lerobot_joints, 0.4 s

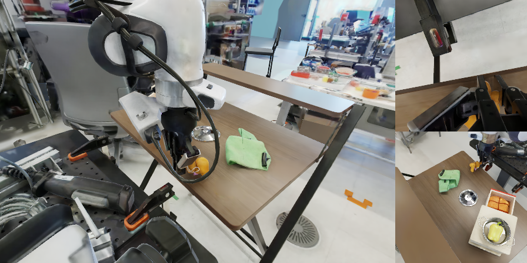R joints 14 24 -18 -146 30 167 -18, 425 -77 34, -1 0 -100, 24 97 0, 17. Camera 184 -369 355, 62 60 -51, 72 -70 4
{"j1.pos": 13.9, "j2.pos": 24.0, "j3.pos": -18.4, "j4.pos": -145.9, "j5.pos": 30.0, "j6.pos": 167.2, "j7.pos": -18.4, "grip.pos": 20}

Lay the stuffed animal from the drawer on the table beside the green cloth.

{"j1.pos": 12.3, "j2.pos": 26.2, "j3.pos": -17.5, "j4.pos": -143.4, "j5.pos": 32.0, "j6.pos": 167.2, "j7.pos": -20.8, "grip.pos": 0}
